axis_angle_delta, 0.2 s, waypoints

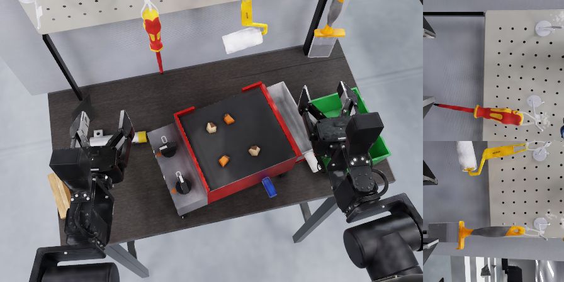R 485 -262 232, 99 -12 -9, -12 -99 -1, 67. L 526 147 241, 96 -25 -11, -24 -97 9, 67. Camera 142 44 953, 38 -10 -92, -25 -97 0

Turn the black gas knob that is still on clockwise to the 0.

right position: 2.2 -1.1 2.4; rotation: 0.01 0.97 -0.23 3.6; gripper: 5.5
left position: -0.4 -0.4 -0.4; rotation: -0.64 0.55 0.53 7.5; gripper: 3.0
